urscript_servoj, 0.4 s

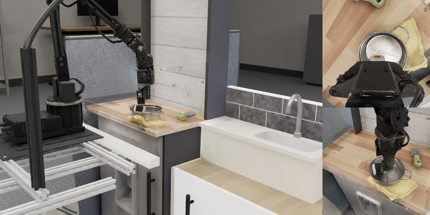R joints -10 -4 45 18 39 24, 245 -23 66, 18 13 -98, -72 -66 -22, 40. Camera -426 -921 322, 62 75 -25, 77 -64 1
servoj([-0.1826, -0.0744, 0.7845, 0.3060, 0.6841, 0.4178])
rq_move(58)

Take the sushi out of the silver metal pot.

servoj([-0.1722, -0.0742, 0.8198, 0.3181, 0.6475, 0.4480])
rq_move(61)
